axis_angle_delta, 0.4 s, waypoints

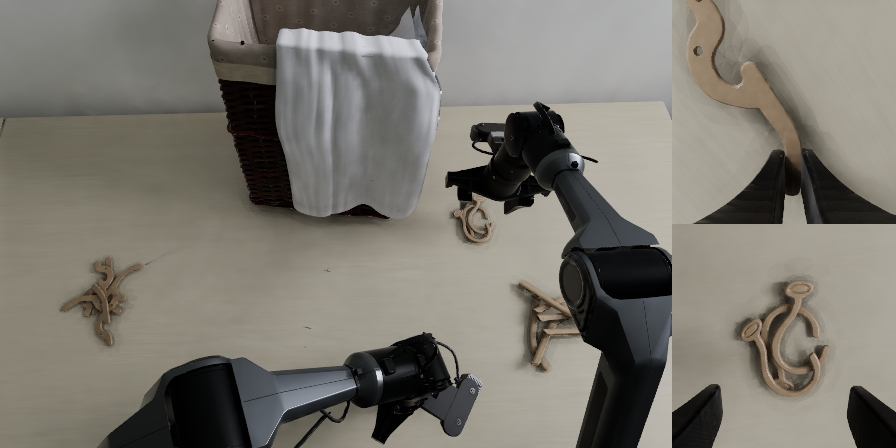R 458 -263 86, 7 1 -100, -10 -100 -1, 70. L 149 -104 30, 3 -3 -100, -87 50 -4, 9. Camera -2 3 855, 48 -1 -88, 0 -100 1

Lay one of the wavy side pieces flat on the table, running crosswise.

right position: 0.0 0.0 0.0; gripper: 7.0
left position: -0.3 -0.1 -1.6; rotation: -0.29 0.25 -0.92 1.0; gripper: 0.0
